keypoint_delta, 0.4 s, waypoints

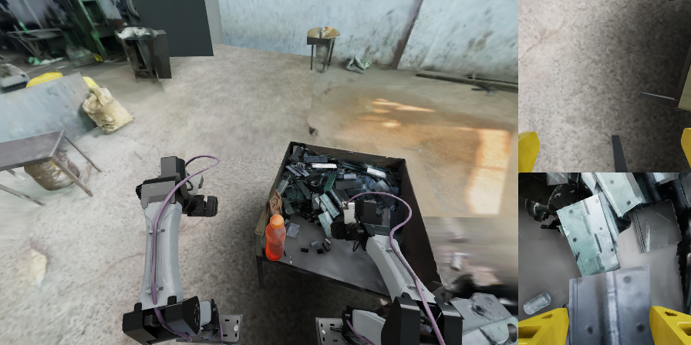R 309 725 403, -1 83 56, 100 -1 2, 53. L -219 551 386, 1 90 44, 100 0 -2, 94. Camera 845, -2 71 71, 100 2 0

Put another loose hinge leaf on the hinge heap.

R540468657567481527483482514 L500500500
